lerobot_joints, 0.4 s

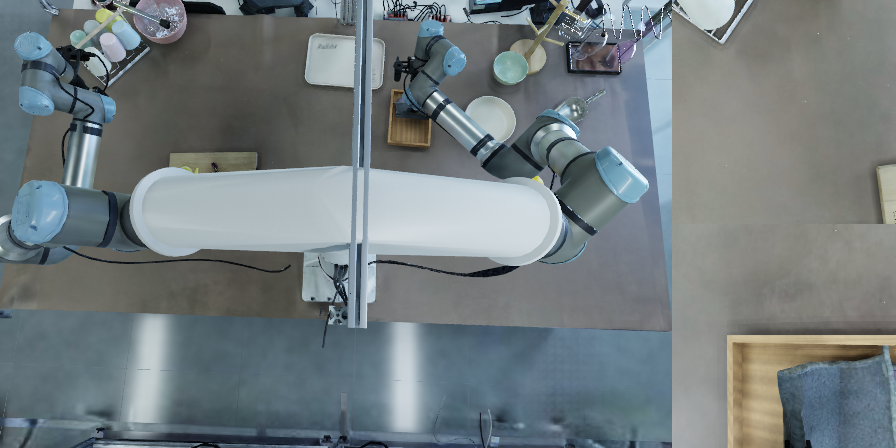R joints 53 -42 64 -108 141 -58, 577 -262 81, -45 2 -89, 89 -6 -45, 9. L joints -94 -88 -105 -72 -134 11, 457 807 288, -2 3 -100, -8 -100 -3, 88. Camera -183 14 1632, 20 0 -98, 3 -100 1
{"right_j1.pos": 52.7, "right_j2.pos": -41.9, "right_j3.pos": 63.8, "right_j4.pos": -108.2, "right_j5.pos": 141.3, "right_j6.pos": -57.8, "right_grip.pos": 10, "left_j1.pos": -93.9, "left_j2.pos": -88.2, "left_j3.pos": -105.0, "left_j4.pos": -71.9, "left_j5.pos": -134.5, "left_j6.pos": 10.7, "left_grip.pos": 100}

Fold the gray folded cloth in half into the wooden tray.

{"right_j1.pos": 55.0, "right_j2.pos": -34.3, "right_j3.pos": 49.7, "right_j4.pos": -105.8, "right_j5.pos": 142.1, "right_j6.pos": -62.7, "right_grip.pos": 0, "left_j1.pos": -93.9, "left_j2.pos": -88.2, "left_j3.pos": -105.0, "left_j4.pos": -71.9, "left_j5.pos": -134.5, "left_j6.pos": 10.7, "left_grip.pos": 100}
